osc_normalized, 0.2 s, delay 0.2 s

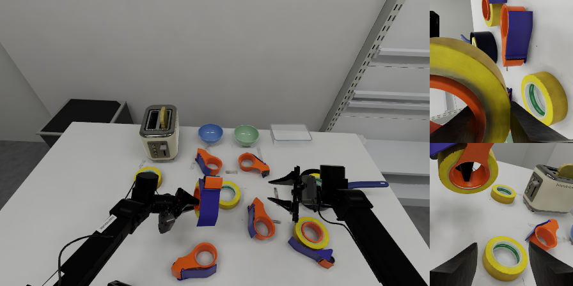R 297 -140 219, 25 92 -29, 94 -16 29, 49. L 262 100 168, 20 -92 -34, 1 35 -94, 27. Camera -65 38 802, 70 2 -72, 4 -100 2

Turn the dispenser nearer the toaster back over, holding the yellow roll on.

[0.005, 0.073, 0.049, 0.062, -0.061, 0.058, -0.14, 0.015, -0.059, 0.036, -0.070, -0.062, -0.053, 1.00]
